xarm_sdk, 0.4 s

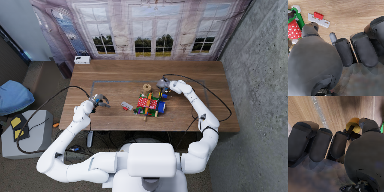R 654 -124 66, 15 -23 -96, -87 -50 -2, 28, tips -65 -142 233, -62 -178 233, -26 -135 139, -12 -143 129, 5 -151 122. L 448 291 181, -18 -41 -89, 82 44 -37, 31, tips -69 148 218, -69 189 219, -32 147 125, -13 153 117, 9 153 118. Camera -107 31 1335, 48 0 -88, 1 -100 1
right.set_servo_cartesian([654.4, -124.5, 66.1, -178.8, -15.7, -60.4])
right.set_gripper_position(252)
right.move_thumb(-65.5, -141.6, 233.1)
right.move_index(-62.2, -178.0, 233.1)
right.move_middle(-26.0, -134.8, 138.8)
right.move_ring(-11.7, -143.5, 128.8)
right.move_little(5.4, -150.9, 122.4)
left.set_servo_cartesian([447.7, 291.4, 180.8, -157.4, 14.8, 124.6])
left.set_gripper_position(282)
left.move_thumb(-69.4, 148.1, 218.4)
left.move_index(-69.4, 189.3, 218.6)
left.move_middle(-31.6, 146.8, 124.9)
left.move_ring(-13.0, 153.3, 116.9)
left.move_little(8.7, 152.7, 118.4)

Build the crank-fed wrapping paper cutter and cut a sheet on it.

right.set_servo_cartesian([650.9, -124.2, 52.3, -179.0, -15.8, -60.3])
right.set_gripper_position(0)
right.move_index(-62.1, -177.8, 233.0)
right.move_ring(-11.8, -143.6, 128.7)
left.set_servo_cartesian([447.7, 291.4, 180.7, -157.4, 14.8, 124.6])
left.set_gripper_position(273)
left.move_thumb(-69.5, 148.0, 218.4)
left.move_index(-69.5, 189.4, 218.6)
left.move_middle(-31.6, 146.9, 124.8)
